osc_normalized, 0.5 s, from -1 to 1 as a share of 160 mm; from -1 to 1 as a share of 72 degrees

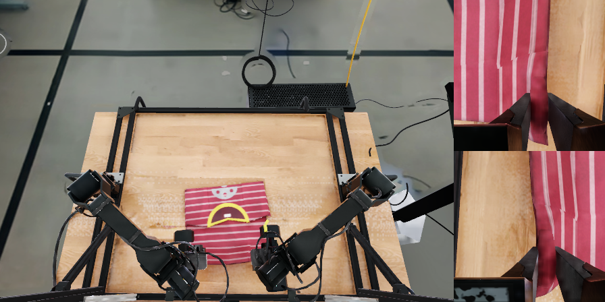R -241 -107 91, 0 32 -95, 100 7 2, 12. L -256 120 92, 4 -32 -95, -100 -8 -2, 12. Camera -285 10 1033, 41 0 -91, 1 -100 0

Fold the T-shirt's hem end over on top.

[0.571, 0.052, 0.438, -0.012, 0.173, -0.006, 1.00, 0.568, 0.028, 0.447, -0.015, 0.166, 0.004, 1.00]
